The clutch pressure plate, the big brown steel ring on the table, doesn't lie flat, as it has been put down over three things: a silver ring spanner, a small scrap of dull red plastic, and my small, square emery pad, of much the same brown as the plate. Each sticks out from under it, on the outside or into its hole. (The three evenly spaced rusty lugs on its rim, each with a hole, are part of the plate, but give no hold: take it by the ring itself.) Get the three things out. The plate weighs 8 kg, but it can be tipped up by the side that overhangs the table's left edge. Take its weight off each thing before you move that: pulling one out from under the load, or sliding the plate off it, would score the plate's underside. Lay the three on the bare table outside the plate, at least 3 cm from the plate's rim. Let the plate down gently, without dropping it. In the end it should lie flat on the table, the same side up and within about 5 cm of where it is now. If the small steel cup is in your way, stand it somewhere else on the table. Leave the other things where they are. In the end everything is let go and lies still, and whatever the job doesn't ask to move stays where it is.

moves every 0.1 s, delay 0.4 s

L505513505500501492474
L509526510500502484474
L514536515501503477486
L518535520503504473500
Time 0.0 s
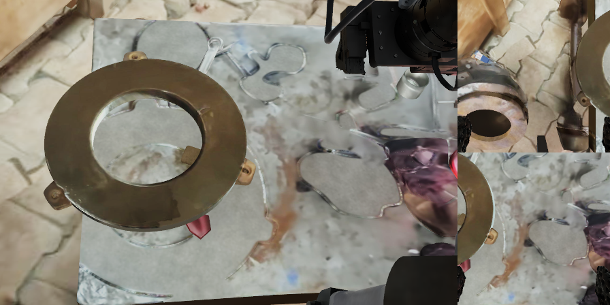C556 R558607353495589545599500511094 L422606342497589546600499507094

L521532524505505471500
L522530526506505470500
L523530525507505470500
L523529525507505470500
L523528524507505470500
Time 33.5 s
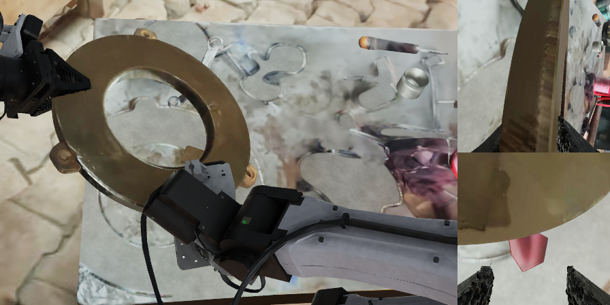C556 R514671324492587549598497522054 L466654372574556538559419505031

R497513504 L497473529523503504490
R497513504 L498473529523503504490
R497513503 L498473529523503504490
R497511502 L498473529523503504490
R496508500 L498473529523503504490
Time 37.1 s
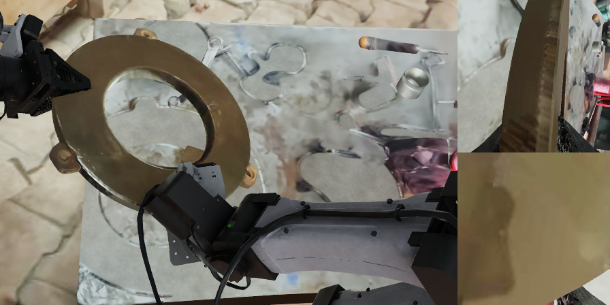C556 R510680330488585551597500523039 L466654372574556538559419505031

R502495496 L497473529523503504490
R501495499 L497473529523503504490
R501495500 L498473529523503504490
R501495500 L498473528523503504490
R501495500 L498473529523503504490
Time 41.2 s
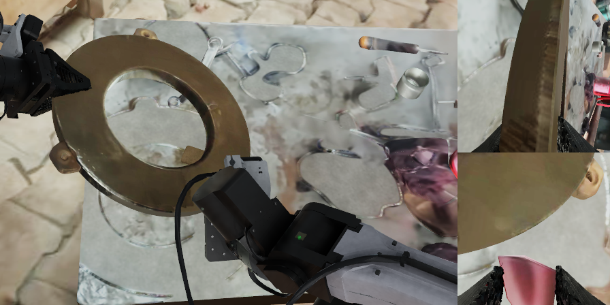C556 R523668329486580558599506515038 L466654372574556538559419505031

R525517502491491496500 L498473529523503504490
R521517507492490498500 L498473529523503504490
R517514513494490499500 L498473529523503504490
R512511520496490501500 L497473529523503504490
R509506527499490503500 L498473529523503504490
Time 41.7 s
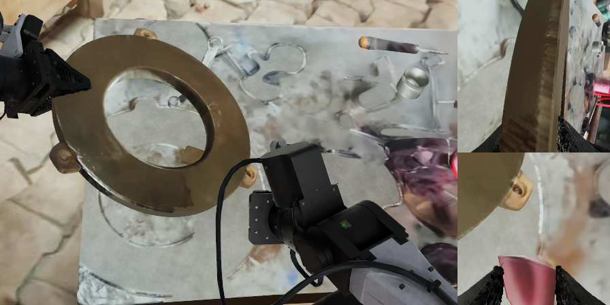C556 R539667334494582557600501509038 L466654372574556538559419505031

R509499534503491504500 L498473529523503504490
R509496537505491504500 L498473529523503504490
R504495529505492504500 L497473529523503504490
R502497526505492503500 L497473529523503504490
R501500522504493503500 L498473529523503504490
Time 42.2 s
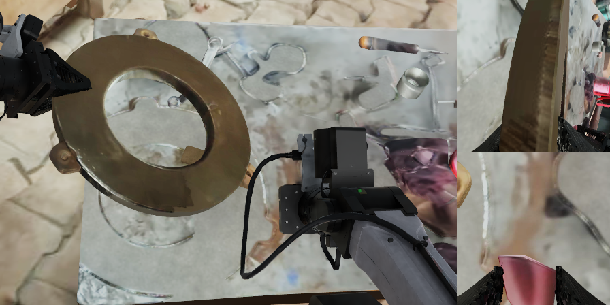C556 R551673338498588547600498507038 L466654372574556538559419505031

R503504519503495504500 L498473528523503504490
R501506515503495504500 L498473529523503504490
R498507512503495504500 L498473529523503504490
R495508510503495504500 L498473529523503504490
R495509507503496504500 L498473529523503504490
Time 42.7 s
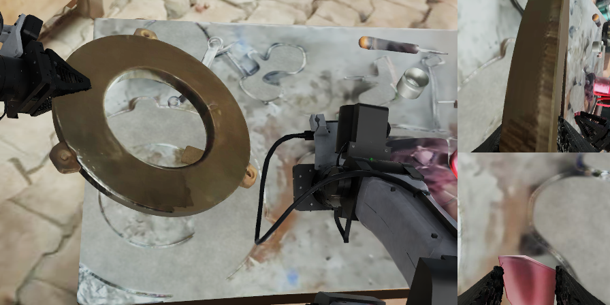C556 R555674347497588548599498510038 L466654372574556538559419505031

R495508504502496504500 L497473529523503504490
R495510501501496504500 L497473529523503504490
R495515497499496504500 L498473529523503504490
R494517495499497504500 L498473528523503504490
R494515494498497504500 L498473529523503504490
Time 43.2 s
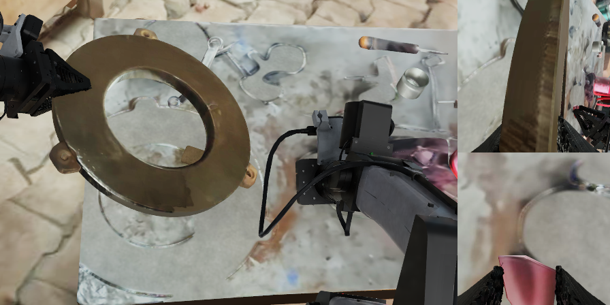C556 R557675351496587550599498511038 L466654372574556538559419505031

R494513493498497504500 L498473529523503504490
R494510494499497504516 L498473529523503504490
R494510494499497504516 L498473529523503504490
R494510493498497504510 L497473529523503504490
R493511492497497504500 L497473529523503504490
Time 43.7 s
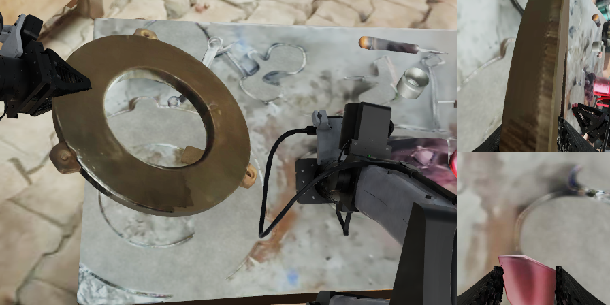C556 R557677352496586552599498511038 L466654372574556538559419505031

R494510492497497503500 L498473529523503504490
R496508494498498502500 L498473529523503504490
R498504497 L498473529523503504490
L498473529523503504490
L498473529523503504490
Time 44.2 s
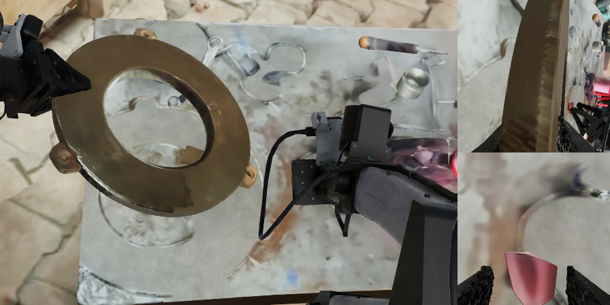C556 R557677352495585552599499512053 L466654372574556538559419505031

L498473529523503504490
L497473529523503504490
L497473529523503504490
R501486500 L498473529523503504490
R502472500 L498473529523503504490
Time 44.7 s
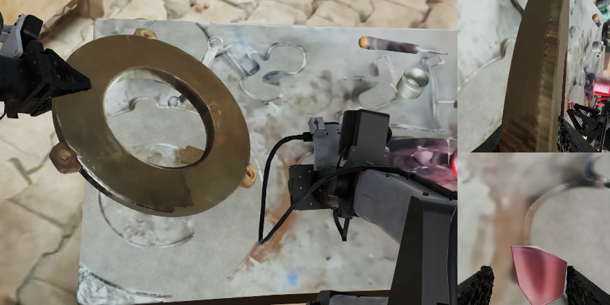C556 R556679351492586551599501514053 L466654372574556538559419505031

R497464502497496498495 L498473529523503504490
R491460504496491496495 L497473529523503504490
R483470501491486493495 L498473529523503504490
R476481494486482490500 L498473529523503504490
R475487492483481488500 L498473529523503504490
R477490491482481486500 L497473529523503504490
R479490491483481485500 L497473529523503504490
R480488491484481484500 L498473529523503504490
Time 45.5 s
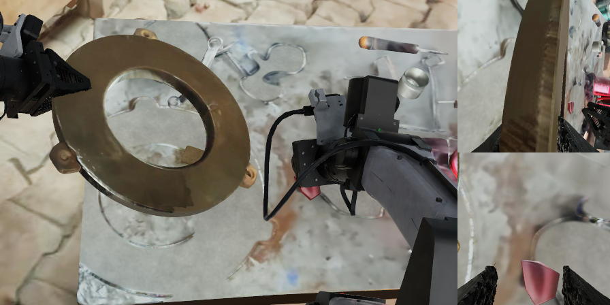C556 R552667355489586550597499523048 L466654372574556538559419505031

R481488491484481484500 L498473529523503504490
R482487491484481483500 L498473529523503504490
R483487491484481483500 L498473529523503504490
R484487490483480483500 L498473529523503504490
R485486489483480483500 L498473529523503504490
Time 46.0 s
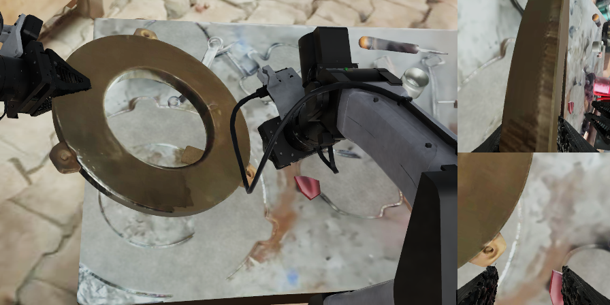C556 R541662357489593535588493547047 L466654372574556538559419505031

R485486488483480482500 L497473529523503504490
R485486486483479482500 L497473529523503504490
R486485486483479482500 L497473529523503504490
R488486486482479481500 L498473529523503504490
R490487485482479481500 L498473529523503504490
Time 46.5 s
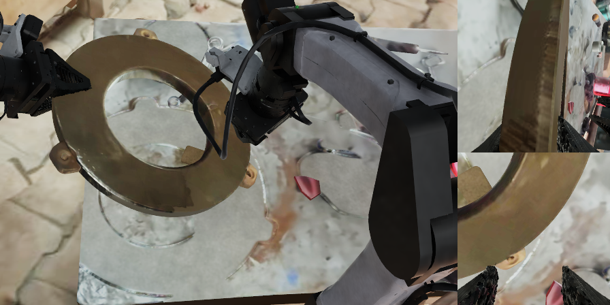C556 R529656361496598519569489571047 L466654372574556538559419505031

R492490484482479480500 L498473529523503504490
R495493483482478480500 L498473529523503504490
R498496483484483482500 L498473529523503504490
R499499483487488485500 L498473529523503504490
R501502484489493487500 L498473529523503504490
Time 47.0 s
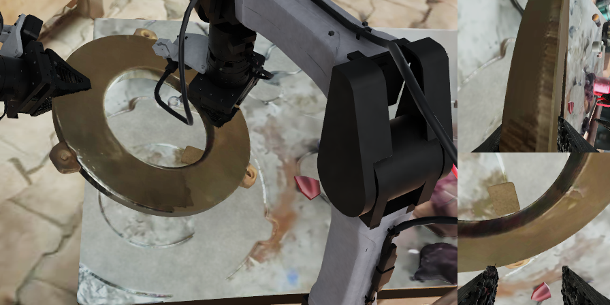C556 R519652364505600507549491587047 L466654372574556538559419505031

R500504486491496489500 L497473529523503504490
R500507488492498490500 L497473529523503504490
R501508489493499491500 L498473529523503504490
R502506489494499492500 L498473528523503504490
R504501489495500492500 L498473529523503504490
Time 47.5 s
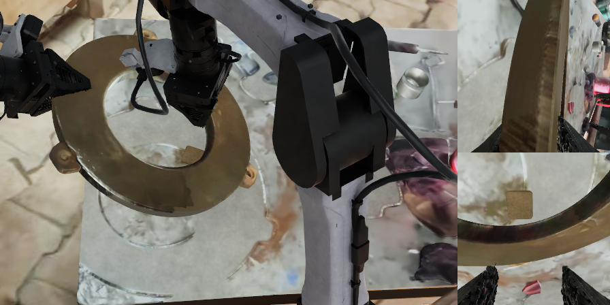C556 R511653364516599498530497595047 L466654372574556538559419505031

R503500490496500493500 L497473529523503504490
R502501491496500493500 L498473529523503504490
R502503492496500493500 L498473529523503504490
R501504492496501493500 L498473529523503504490
R501504493497501493500 L498473529523503504490
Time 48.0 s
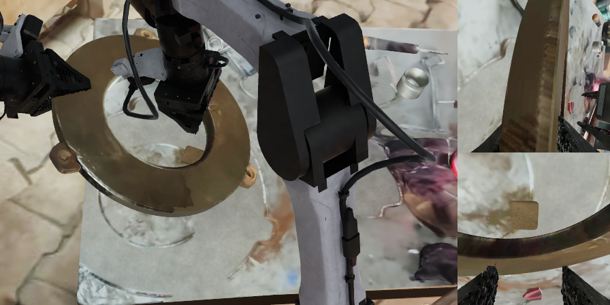C556 R509658364519598494528500596047 L466654372574556538559419505031

R501502493497501494500 L498473529523503504490
R502499493498501494500 L498473529523503504490
R503497494498501495500 L497473529523503504490
R503497494499500495500 L497473529523503504490
R503497494499500495500 L497473529523503504490
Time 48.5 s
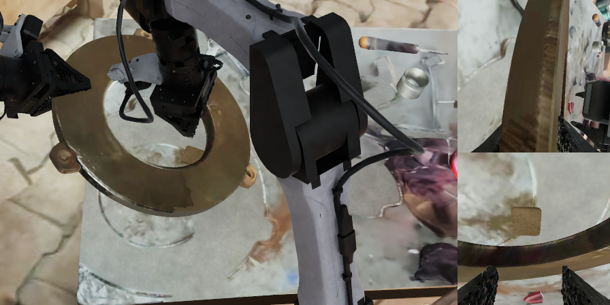C556 R508660364520598493528502596047 L466654372574556538559419505031

R503497494498500495500 L498473529523503504490
R504497494498500495500 L498473529523503504490
R506497494498501495500 L498473529523503504490
R507498493497501496500 L498473529523503504490
R506499494497500497500 L498473529523503504490
R503499496 L498473529523503504490
R502500498 L497473529523503504490
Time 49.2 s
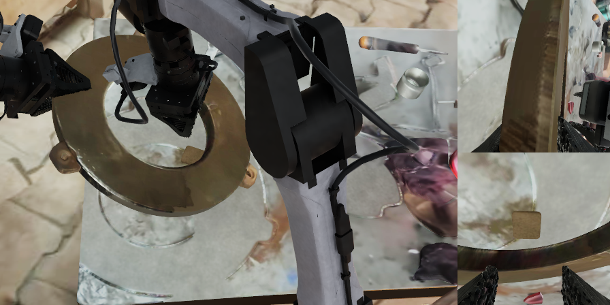C556 R507660364522597493528500596047 L466654372574556538559419505031

L497473529523503504490
L498473529523503504490
L498473529523503504490
R499503501501500502500 L498473529523503504490
R498506501501501503500 L498473529523503504490
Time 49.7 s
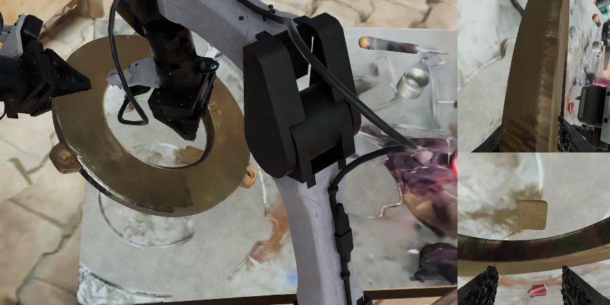C556 R508660362525596491528502596047 L466654372574556538559419505031

R497508501501501504500 L498473529523503504490
R496510502501502506500 L498473529523503504490
R495511503502503508500 L497473529523503504490
R493510504503503508500 L497473529523503504490
R492509504503503509500 L498473529523503504490
R491507506504503511500 L498473529523503504490
R492506506504503511500 L498473529523503504490
R493505506504503510500 L498473529523503504490
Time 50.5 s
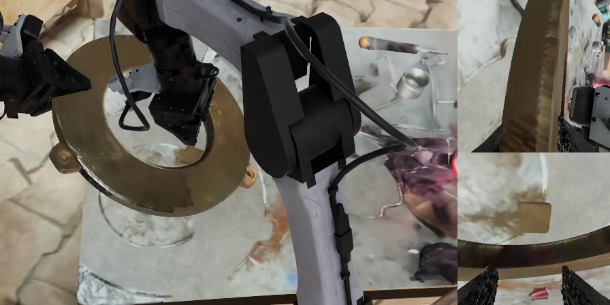C556 R509663361525596489529503596047 L466654372574556538559419505031

R493502507505503509500 L498473529523503504490
R493501507505502508500 L497473529523503504490
R494501507505502508500 L497473529523503504490
R494502506504502507500 L498473529523503504490
R494502505504502507500 L498473529523503504490
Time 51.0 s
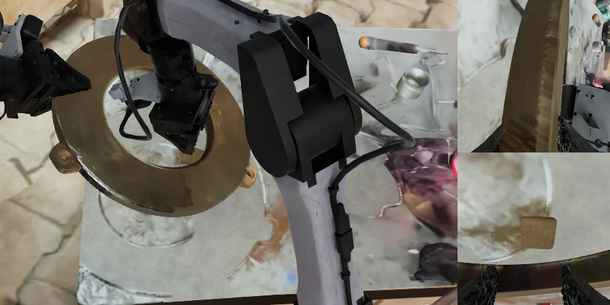C556 R508668361522597488530505595047 L466654372574556538559419505031

R494503505504502507500 L498473529523503504490
R495505505503502507500 L498473529523503504490
R494504505503502507500 L498473529523503504490
R494504505503502507500 L498473529523503504490
R495507505503502506500 L497473529523503504490
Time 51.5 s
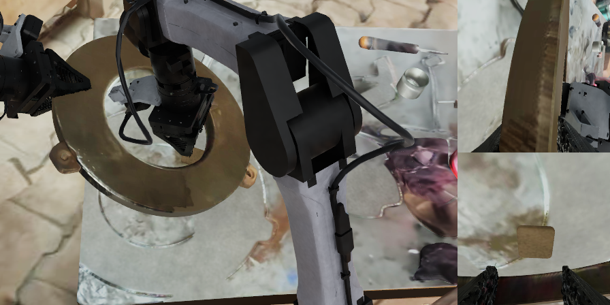C556 R508670361521597489530504595047 L466654372574556538559419505031

R496507504503502506500 L497473529523503504490
R495508505503502506500 L498473529523503504490
R495509505503502506500 L498473529523503504490
R495508505502502506500 L498473529523503504490
R496509504502502505500 L497473529523503504490
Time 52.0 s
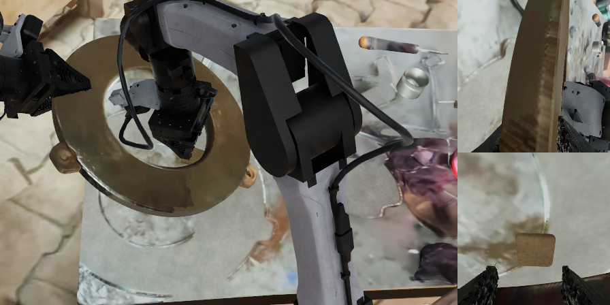C556 R508672362520597490530504595047 L466654372574556538559419505031

R496511504502502505500 L498473529523503504490
R496512503501502505500 L498473529523503504490
R496510503501502505500 L498473529523503504490
R496508504501502505500 L497473529523503504490
R496508503501502505500 L498473529523503504490
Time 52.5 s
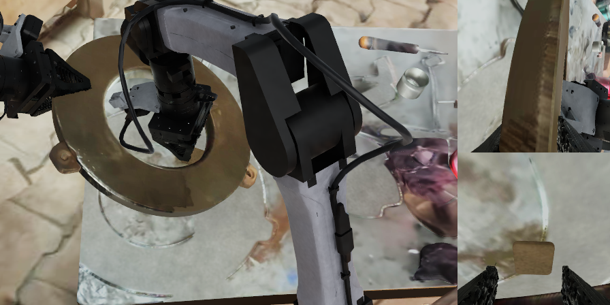C556 R507674362519598491530503595047 L466654372574556538559419505031

R497508502501502504500 L498473529523503504490
R497507502500502504500 L498473529523503504490
R497505502500501504500 L497473529523503504490
R497502503501501503500 L497473529523503504490
R498502501 L498473529523503504490
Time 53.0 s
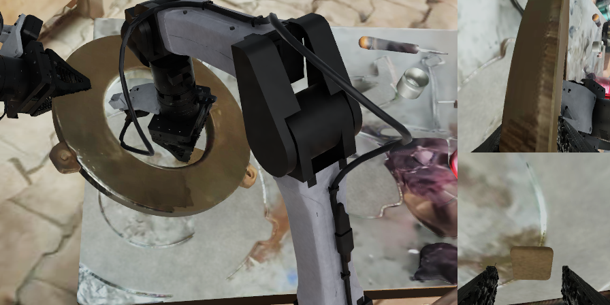C556 R507675362518598492530502595047 L466654372574556538559419505031

R499503500 L498473529523503504490
R500505500 L498473529523503504490
R500506499 L498473529523503504490
R500507499 L498473529523503504490
R500508499 L497473529523503504490
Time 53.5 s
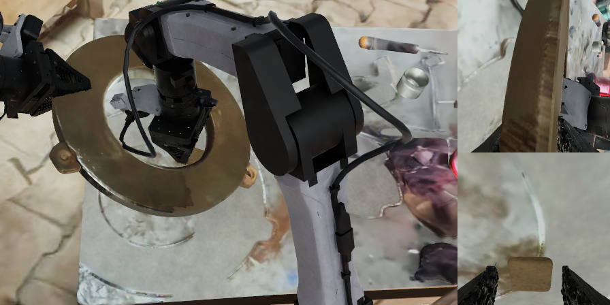C556 R507677363515599492532503595047 L466654372574556538559419505031

R500510499 L497473529523503504490
R500511499 L498473529523503504490
R500511499 L498473529523503504490
R500500500500500500500 L498473529523503504490
L498473529523503504490
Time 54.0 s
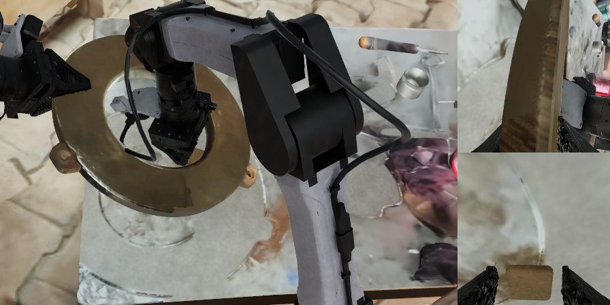C556 R506679363514599493532503595047 L466654372574556538559419505031

L498473529523503504490
L497473529523503504490
R500500500500500500495 L497473529523503504490
R500500500500500500495 L498473529523503504490
R500500499500500500492 L498473529523503504490
R499500498499499500492 L498473529523503504490
R499500497499499500492 L498473529523503504490
R500500497499499500492 L498473529523503504490
R500500497499500499492 L498473529523503504490
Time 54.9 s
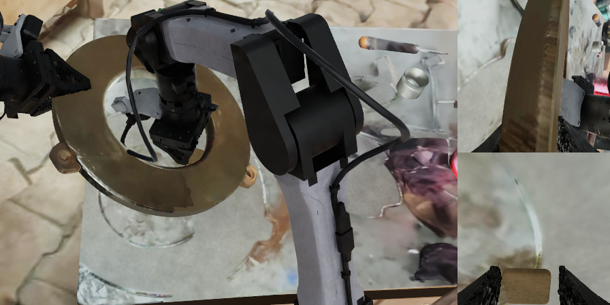C556 R507680363514599493532502595041 L466654372574556538559419505031

R500500497499500499492 L497473529523503504490
R500497497499500499495 L497473529523503504490
R502494498499500499495 L498473529523503504490
R501494498499500499506 L498473529523503504490
R501494498 L498473529523503504490
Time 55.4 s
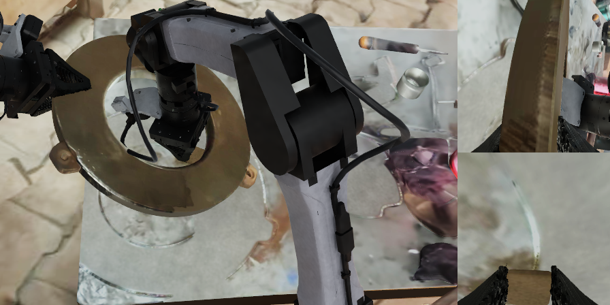C556 R507680363514599494532502595032 L466654372574556538559419505031

R501494498 L497473529523503504490
R501494498 L498473529523503504490
R501494498 L498473529523503504490
R501494499 L498473529523503504490
R500495501 L497473529523503504490
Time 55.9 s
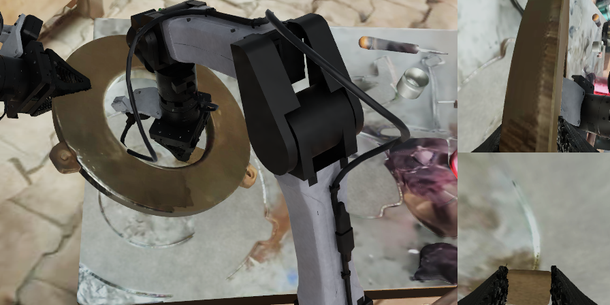C556 R507680363514599493532502595032 L466654372574556538559419505031

R499496503 L497473529523503504490
R499496503 L498473529523503504490
R499497503 L498473528523503504490
R499498502 L498473529523503504490
R500498502 L498473529523503504490
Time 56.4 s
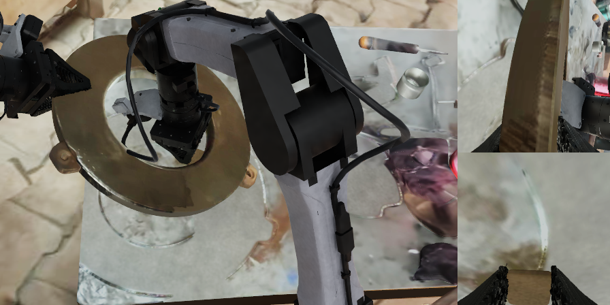C556 R507679362515598491532504595032 L466654372574556538559419505031

R500498502 L498473529523503504490
R500498502 L498473529523503504490
R500498501 L497473529523503504490
L497473529523503504490
L498473529523503504490
R497498501502500504500 L498473529523503504490
R495497502503500508500 L498473529523503504490
R494497503504500511500 L498473529523503504490
R491496504505500514500 L498473529523503504490
R489496506506499516500 L498473529523503504490
R488496509507499517500 L497473529523503504490
R486496510507499517500 L497473529523503504490
